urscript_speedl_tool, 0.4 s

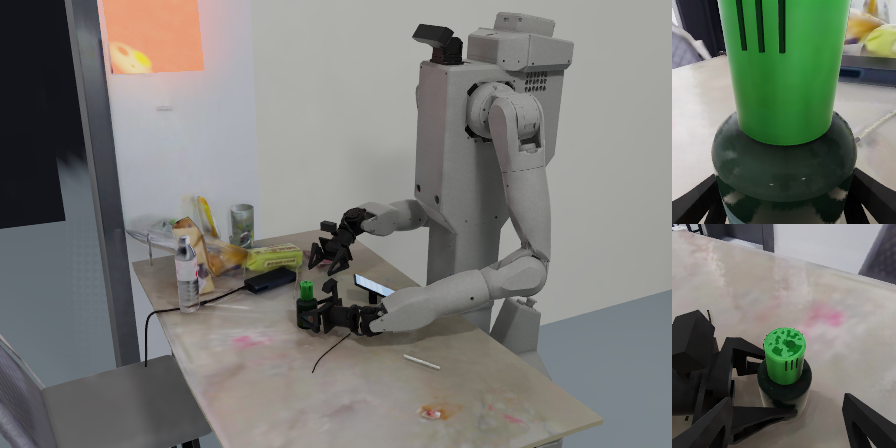R -45 773 1740, -51 42 -75, -83 0 56, 67. L -83 881 1682, -86 13 49, 50 0 87, 62. Camera 926, 0 34 94, 100 0 0

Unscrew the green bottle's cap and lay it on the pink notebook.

speedl(in_tool([-0.004, 0.000, 0.018, 0.01, 0.00, 0.00]), a=5) # right
rq_move(67) # right
speedl(in_tool([0.003, 0.000, 0.002, 0.00, 0.00, 0.00]), a=5) # left
rq_move(194) # left
